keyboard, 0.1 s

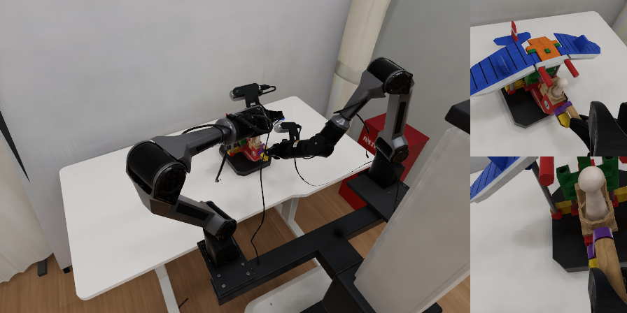R 126 687 762, -59 60 55, 80 35 48, 14. L 65 497 702, 10 55 83, 98 -22 2, 15. Camera 840, 0 68 73, 100 0 0

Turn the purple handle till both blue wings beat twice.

R> a3 f1 s1 x4
